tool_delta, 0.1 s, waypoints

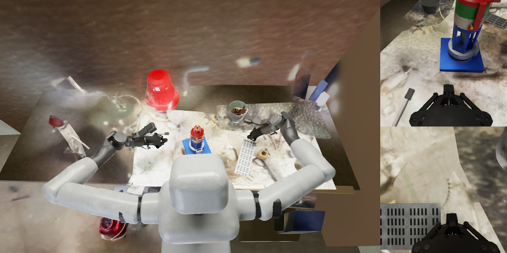R 358 1127 603, -40 91 15, 35 0 94, 0. L -142 1012 525, 82 50 28, 33 0 -95, 0. Camera 1135, -1 86 52, 100 1 0

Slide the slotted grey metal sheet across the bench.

R500500500500500500500 L501501499500499500500
